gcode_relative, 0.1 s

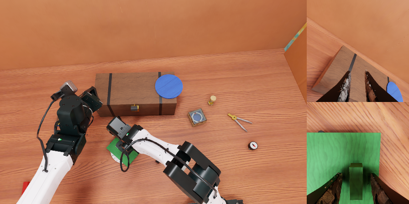R 296 63 28, 19 19 -96, 71 -70 0, 38. L 435 165 263, 92 -8 -38, 18 -79 59, 24. Camera 62 -36 909, 43 -3 -90, -9 -100 -1

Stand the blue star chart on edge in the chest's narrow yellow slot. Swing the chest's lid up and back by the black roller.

T1 G91 G1 X0.8 Y0.1 Z2.8 A0.2 B-0.1 C0.0 S38.6
T2 G91 G1 X0.0 Y0.0 Z0.0 A0.0 B0.0 C0.0 S24.0
